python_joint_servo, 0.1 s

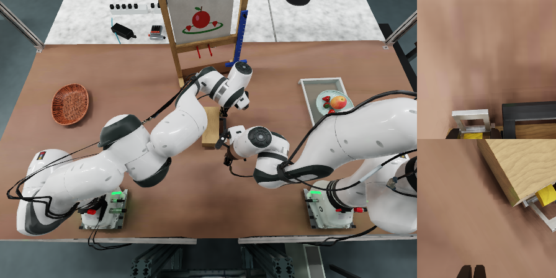R joints 74 8 -6 -149 -5 171 14, 182 -63 78, 12 20 -97, 87 -49 0, 5. L joints 96 -64 -133 -69 -37 109 55, 435 -46 51, 1 17 -99, -100 9 1, 27. Camera -58 18 928, 36 1 -93, 0 -100 -1
right.servo_j([1.299, 0.143, -0.113, -2.605, -0.092, 2.993, 0.238])
right.gripper.move(0.005)
left.servo_j([1.670, -1.125, -2.319, -1.200, -0.651, 1.909, 0.964])
left.gripper.move(0.027)

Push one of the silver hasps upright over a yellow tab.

right.gripper.move(0.006)
left.servo_j([1.673, -1.127, -2.316, -1.184, -0.644, 1.899, 0.964])
left.gripper.move(0.026)
